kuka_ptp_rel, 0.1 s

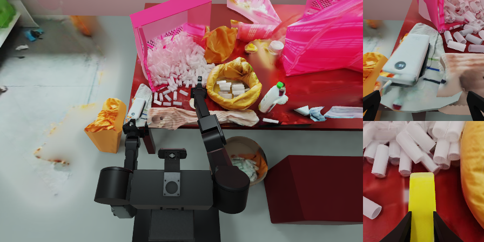R joints -51 -2 20 -35 -16 -17 43, 705 -132 59, 67 -4 -74, -6 -100 0, 24. L joints -3 -5 2 104 6 0 -31, 450 239 81, 94 1 -35, 1 -100 1, 99. Camera -144 -30 1198, 48 0 -88, 2 -100 0

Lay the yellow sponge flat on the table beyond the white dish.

R: PTP_REL {A1 -1.18, A2 -0.33, A3 -0.12, A4 3.25, A5 -0.40, A6 0.64, A7 -1.97}
R: GRIP(21.1)
